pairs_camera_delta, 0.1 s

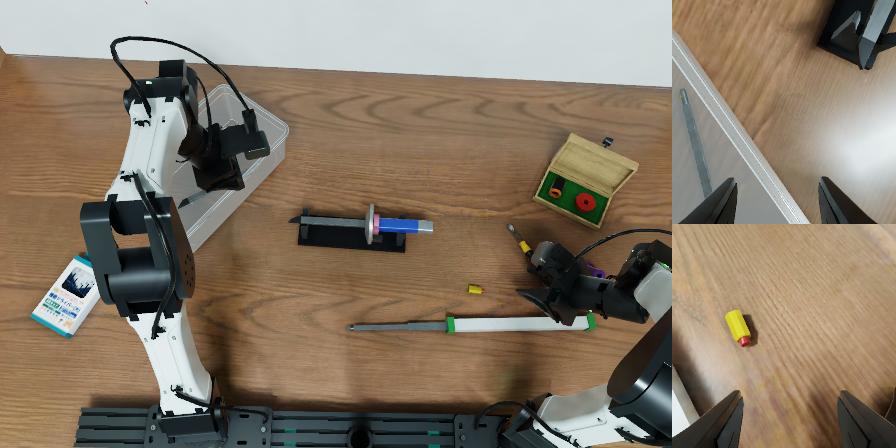R 342 104 906, -60 -9 80, 55 -76 34, 45. L -179 -85 905, 34 33 88, 32 84 -44, 39. Camera 933, 2 -41 -91

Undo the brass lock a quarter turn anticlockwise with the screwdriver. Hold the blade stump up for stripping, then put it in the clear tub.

R: position x=+16 y=-5 z=-8 rotation rx=+2.5 ry=+1.0 rz=+7.8 grip=+1 | L: position x=+41 y=+6 z=-16 rotation rx=+3.8 ry=+5.9 rz=+4.8 grip=+1
